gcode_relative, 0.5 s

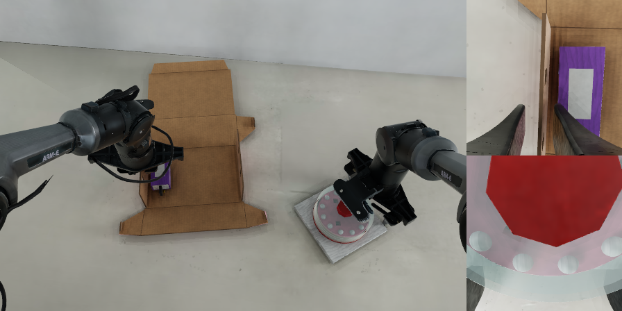R 358 -265 18, 3 -11 -99, 83 55 -4, 91. L 365 192 61, 16 14 -98, 19 -98 -11, 20. Camera 21 -21 713, 51 5 -86, 9 -100 0

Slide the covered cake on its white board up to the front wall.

T1 G91 G1 X-17.5 Y43.9 Z-0.3 A0.2 B-0.4 C11.7 S92.4
T2 G91 G1 X-5.9 Y-1.8 Z21.9 A0.1 B0.0 C-0.1 S20.3
